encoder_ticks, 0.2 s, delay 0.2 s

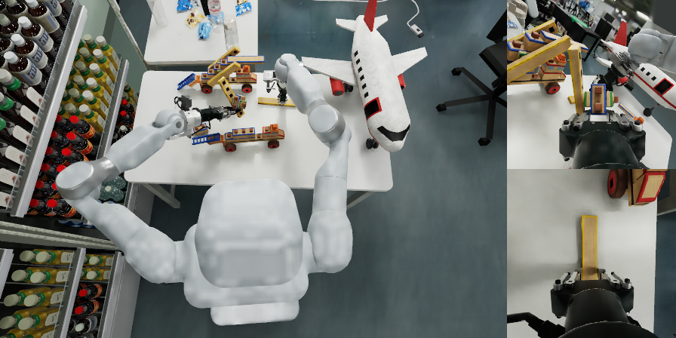R joints 28 78 -95 32 38 -24 -62, 706 -196 19, 12 -2 -99, 98 -17 12, 32. L joints -19 -40 70 -89 -107 20 15, 595 13 161, 37 -82 -43, -62 -57 54, 31. Camera -27 -25 1216, 32 -1 -95, -6 -100 -1
2369,2941,962,2413,2480,1777,1346,32,1828,1590,2839,1030,828,2278,2214,31

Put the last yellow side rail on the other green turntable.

2409,2890,976,2507,2489,1758,1381,0,1828,1590,2839,1030,828,2278,2214,0
